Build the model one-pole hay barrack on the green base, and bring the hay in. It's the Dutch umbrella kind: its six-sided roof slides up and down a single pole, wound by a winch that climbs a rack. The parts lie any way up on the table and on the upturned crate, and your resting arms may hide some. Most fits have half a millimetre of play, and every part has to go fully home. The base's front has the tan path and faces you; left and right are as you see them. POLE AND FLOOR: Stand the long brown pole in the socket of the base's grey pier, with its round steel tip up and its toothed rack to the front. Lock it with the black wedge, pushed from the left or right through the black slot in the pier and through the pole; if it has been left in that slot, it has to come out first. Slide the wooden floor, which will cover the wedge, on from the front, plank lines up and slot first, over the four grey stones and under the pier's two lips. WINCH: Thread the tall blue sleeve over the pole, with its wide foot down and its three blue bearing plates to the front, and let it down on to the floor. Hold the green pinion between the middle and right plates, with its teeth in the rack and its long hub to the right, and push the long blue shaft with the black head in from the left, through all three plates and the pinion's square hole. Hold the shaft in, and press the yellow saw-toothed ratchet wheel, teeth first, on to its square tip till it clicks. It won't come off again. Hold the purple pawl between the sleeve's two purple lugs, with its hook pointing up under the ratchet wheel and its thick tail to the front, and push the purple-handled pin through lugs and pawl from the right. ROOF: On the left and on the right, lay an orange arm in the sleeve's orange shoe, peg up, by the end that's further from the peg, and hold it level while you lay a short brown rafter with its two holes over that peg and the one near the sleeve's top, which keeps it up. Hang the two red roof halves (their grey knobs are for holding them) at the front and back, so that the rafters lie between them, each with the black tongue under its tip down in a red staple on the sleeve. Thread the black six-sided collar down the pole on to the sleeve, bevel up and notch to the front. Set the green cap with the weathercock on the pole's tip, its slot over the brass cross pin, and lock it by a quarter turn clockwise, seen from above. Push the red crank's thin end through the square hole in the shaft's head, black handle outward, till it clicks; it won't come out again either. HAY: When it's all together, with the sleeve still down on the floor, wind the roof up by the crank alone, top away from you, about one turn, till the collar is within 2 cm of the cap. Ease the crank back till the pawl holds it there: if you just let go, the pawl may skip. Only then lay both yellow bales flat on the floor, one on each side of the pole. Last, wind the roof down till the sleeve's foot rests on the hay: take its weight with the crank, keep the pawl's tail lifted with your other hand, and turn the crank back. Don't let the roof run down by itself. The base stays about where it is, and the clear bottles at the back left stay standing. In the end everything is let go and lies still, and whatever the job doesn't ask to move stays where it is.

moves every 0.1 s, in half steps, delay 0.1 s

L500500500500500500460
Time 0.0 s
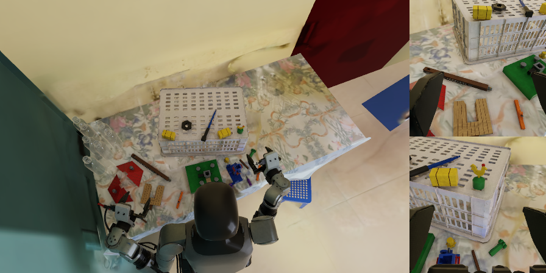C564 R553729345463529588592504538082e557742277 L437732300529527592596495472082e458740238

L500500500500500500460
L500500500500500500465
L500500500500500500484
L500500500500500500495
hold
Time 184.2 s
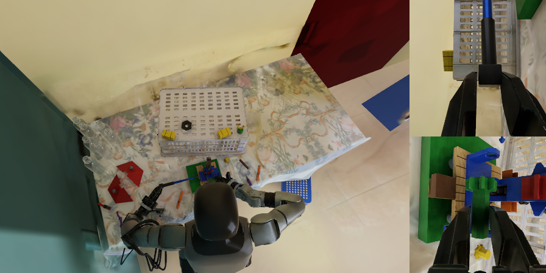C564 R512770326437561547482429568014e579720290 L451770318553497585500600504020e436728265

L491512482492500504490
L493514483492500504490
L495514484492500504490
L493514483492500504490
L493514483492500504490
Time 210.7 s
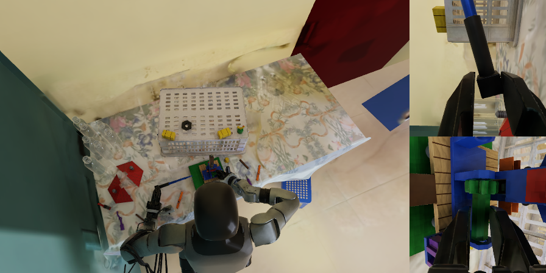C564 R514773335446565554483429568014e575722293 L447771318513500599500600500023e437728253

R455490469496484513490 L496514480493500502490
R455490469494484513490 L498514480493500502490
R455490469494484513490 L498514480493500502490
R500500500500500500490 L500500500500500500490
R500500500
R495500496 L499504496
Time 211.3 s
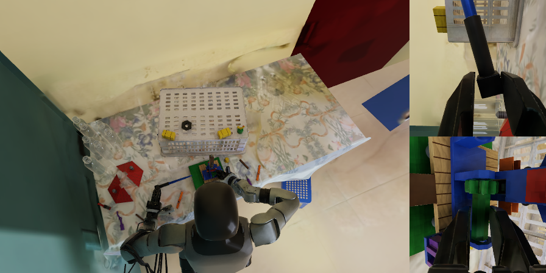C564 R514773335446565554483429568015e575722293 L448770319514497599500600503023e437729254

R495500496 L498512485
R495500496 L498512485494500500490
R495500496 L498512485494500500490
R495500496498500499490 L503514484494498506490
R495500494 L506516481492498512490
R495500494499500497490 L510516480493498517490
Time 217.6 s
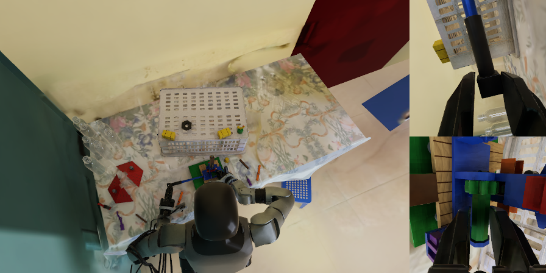C564 R514772334458571556480432571015e571723296 L460772321510505599472596498023e441734253

R496498499 L503512482495504503490
R494498498 L504512480495504503490
R495498496 L504512480495502503490
R496498499 L503512482496502501490
R494498498 L503514482495502503490
R494498498 L503514482493502502490
R496498499 L503514482494502500490
R497498497 L503512482494502500490
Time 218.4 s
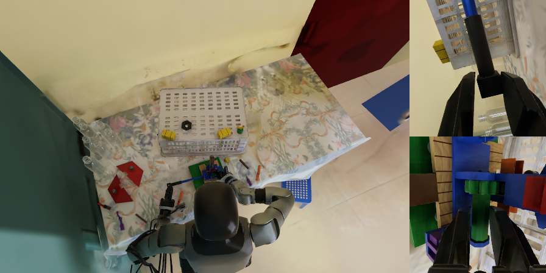C564 R514772334458571556480432571015e571723296 L460772321510504599472596499023e441734253

R495498496 L508512481493502502490
R496498499 L511512485
R496498499 L514512483
R494498498 L515512484496502501490
R494498498 L519514485
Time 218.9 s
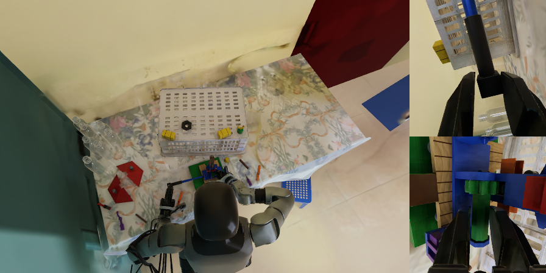C564 R514772334458571556480432571015e571723296 L461772321509504600471596499023e442734253

R497498497 L521514486
R497498497 L522514484496504501490
R494498498 L515512484
R494498498 L515512484
R497498497 L514512483
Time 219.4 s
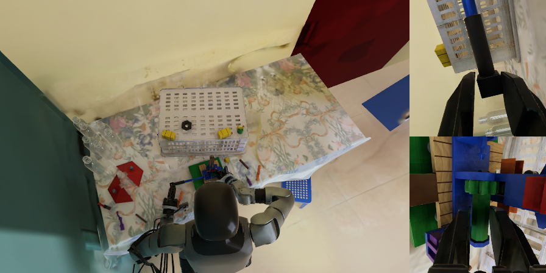C564 R514772334458571556480432571015e571723296 L464772321510504599472596499023e443735253

R496498499 L512512483
R494498498 L510512482
R495498496 L510512482
R497498497 L510512482
R496498499 L507512485
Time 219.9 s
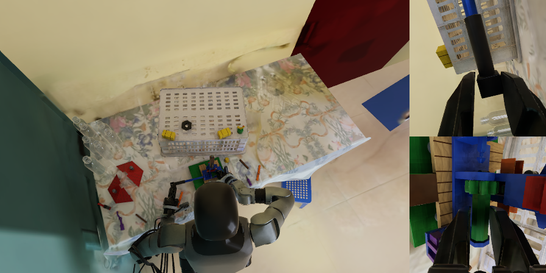C564 R514772334458571556480432571015e571723296 L464772321510503599471596500023e443736253

R494498498 L507512485
R494498498 L507512485
R496498499 L505512485
R496498499 L505512485
R494498498 L505512485
R494498498 L505512485
R496498499 L505512485
R496498499 L506510487
R494498498 L503508490
R496498499 L502508494
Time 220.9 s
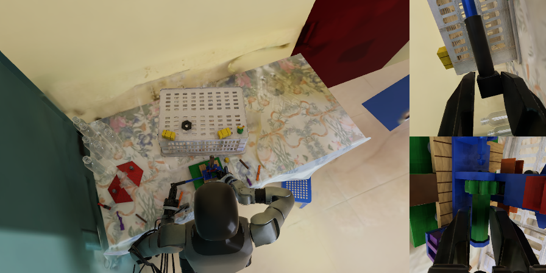C564 R514772334458571556480432571015e571723296 L465772320511503599471596500023e443736253

R496498499 L499506496
R494498498 L499506496
R496498499 L499506496
R496498499 L499506496
R495498496 L499506496
R496498499 L499506496
R496498499 L499506496
R494498498 L499504497
R496498499 L499504497
R496498499 L499504497
R494498498
R496498499
R496498499
R494498498 L506502502
R494498498 L511502504
R496498499 L511502504
R496498499 L511500505
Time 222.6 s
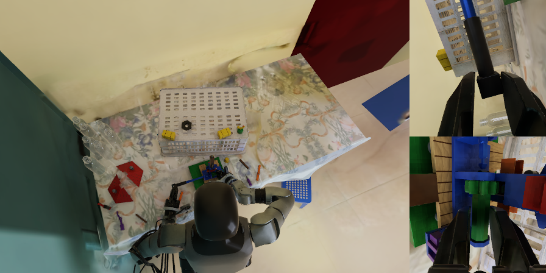C564 R514772334458571556480432571015e571723296 L466773320511504599471596499023e444736252

R494498498 L512500508
R496498499 L517500507
R496498499 L517500507497502497490
R494498498 L517498507
R496498499 L514496509
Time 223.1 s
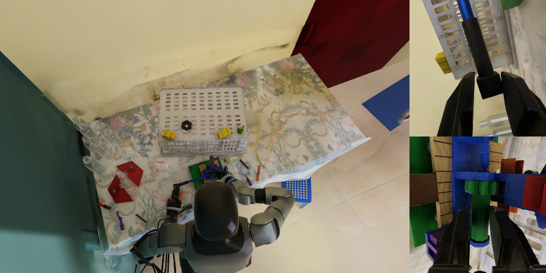C564 R514772334458571556480433571015e571723296 L468773320511507599471596497024e445737253

R496498499 L510496507
R494498498 L510496507
R496498499 L514496509
R496498499 L516496509
R494498498 L519496508
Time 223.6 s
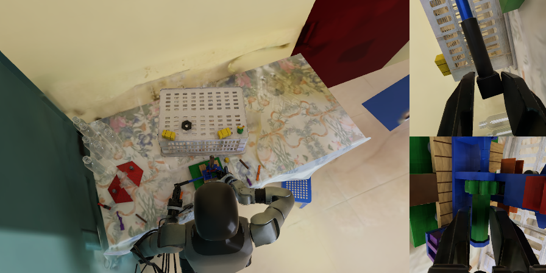C564 R514772334458571556480432571015e571723296 L469773321510507599470595496024e445737253

R495498496 L519494508
R497500497 L518494510501504496490
R495500496 L518494510
R495498496 L517494507
R497498497 L515494507
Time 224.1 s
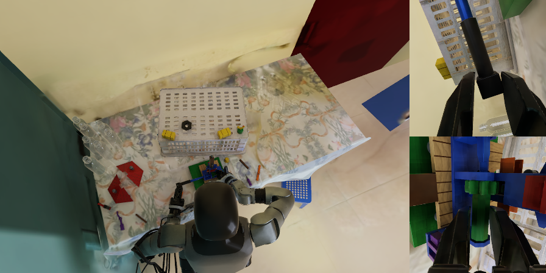C564 R514772334458571556480432571015e571723296 L471773321511507599471595496024e446738254

R495500496 L513494506
R495500496 L511494505
R497500497 L511494505
R497500497 L511494505
R495498496 L511494505
R497500497 L511496505
R497500497 L511494505
R495500496 L509494505
R495500496 L507494504
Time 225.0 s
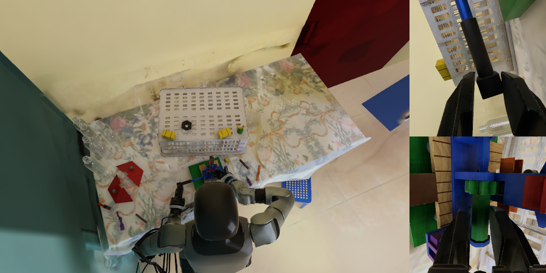C564 R514772334458571556480432571015e571723296 L472773322511508599471596496024e446738254

R497500497 L507494504
R497500497 L507494504
R495500496 L507494504
R495500496 L507496504
R497500497 L507496504
R497500497 L507496504
R495500496 L505496504
R495500496 L506496502
R497500497 L506496502
R497500497 L505496504
R495500496 L505496504
R497500497 L506496502
R497500497 L506496502
R495500496 L506496502
R497500497 L505496504
R497500497 L506496502501502498520
R495500496 L506496502501502498520
R497500497 L501494503503500499515
R497500497 L490492505505496504500
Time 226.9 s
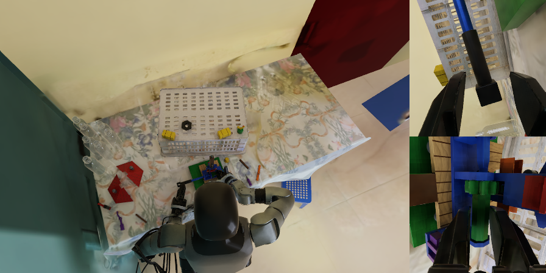C564 R514772334458571556480432571015e571723296 L474774321514510599473596494042e446738254

R495500496 L490492505505496504500
R497500497 L490492505505496504500
R497500497 L490492505503496503500
R495500496 L490492505
R497500497 L490492505505498504500
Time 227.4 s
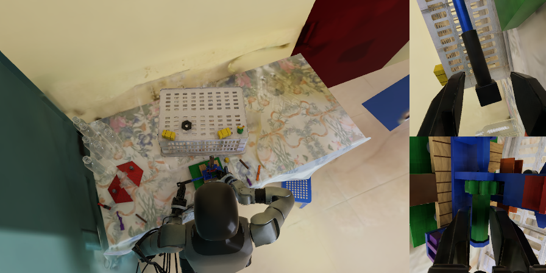C564 R514772334458571556480432571015e571723296 L474774321513510599474596494042e446739254

R497500497 L491492503505498504500
R495500496 L491492503505498504500
R497500497 L490492505505498504500
R497500497 L490494505505498504500
R495500496 L491494503505498504500
R497500497 L489494503505496504500
R497500497 L489492503505496504500
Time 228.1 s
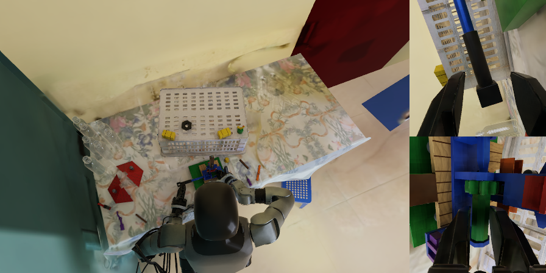C564 R514772334458571556480432571015e571723296 L475774321514509599474596495042e446738254

R495500496 L489494503503496503500
R497500497 L489494503503496503500
R497500497 L489494503
R495500496 L489494503503498503500
R497500497 L491494503e497498501
R497500497 L494498505503506499500e492496504
R497500497 L496502505502514492500e489492509
R497500497 L494506506502520486500e483488514
R495500496 L487502509502520480500e480484517
